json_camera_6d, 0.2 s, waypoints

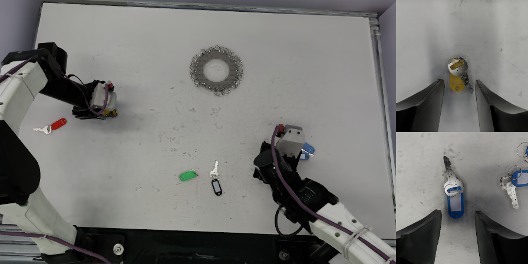R 204 90 732, 13 -39 91, 98 18 -6, 41. L -275 -65 763, 59 27 76, -13 96 -24, 41. Camera 767, 1 -22 -97
{"right": {"position": [0.204, 0.090, 0.732], "rotation": [0.139, -0.905, -0.402, 0.982, 0.178, -0.060], "gripper": 0.041}, "left": {"position": [-0.275, -0.065, 0.763], "rotation": [0.795, -0.048, -0.605, -0.127, 0.962, -0.242], "gripper": 0.041}}

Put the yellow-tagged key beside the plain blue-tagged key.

{"right": {"position": [0.200, 0.087, 0.741], "rotation": [0.128, -0.901, -0.415, 0.987, 0.156, -0.035], "gripper": 0.042}, "left": {"position": [-0.276, -0.065, 0.773], "rotation": [0.791, -0.061, -0.609, -0.104, 0.967, -0.231], "gripper": 0.042}}
